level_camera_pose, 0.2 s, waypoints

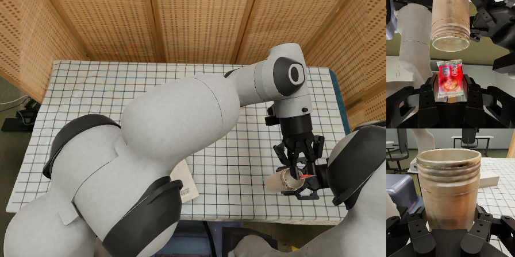R 305 715 86, -95 30 -9, -10 0 100, 63. L 303 570 97, 21 45 -87, 97 0 24, 37. Camera 863, 1 93 36, 100 -1 0
R576679271405530491490500600063 L576642274521545413597500524037

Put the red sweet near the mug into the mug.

R576679271405530491490500600023 L576645274521545413597500524000
